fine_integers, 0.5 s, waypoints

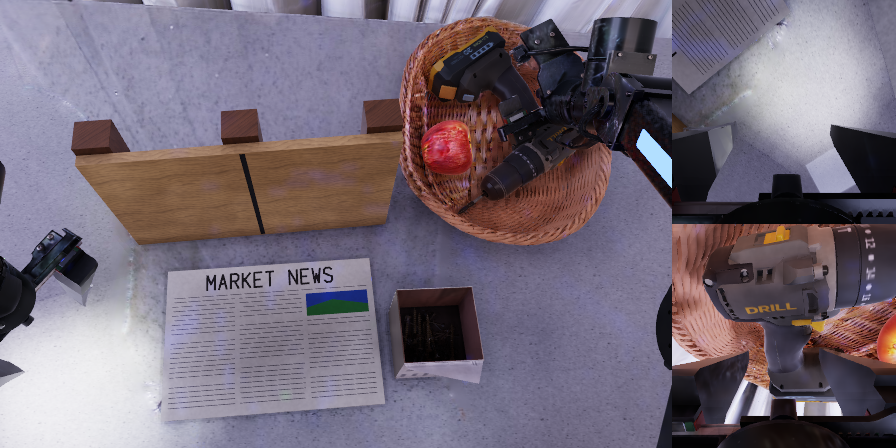R 616 -283 77, 62 13 -78, -40 90 -17, 66. L 282 286 140, -7 0 -100, -85 53 6, 83. Camera 143 0 709, 42 -1 -91, -1 -100 1
61618,-28326,7748,-5830,23885,-279,6606,28178,28638,13982,14952,-26913,-488,8268

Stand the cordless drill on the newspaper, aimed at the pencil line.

64957,-27667,3452,-5820,23843,-298,6622,28186,28637,13977,14960,-26897,-497,8380
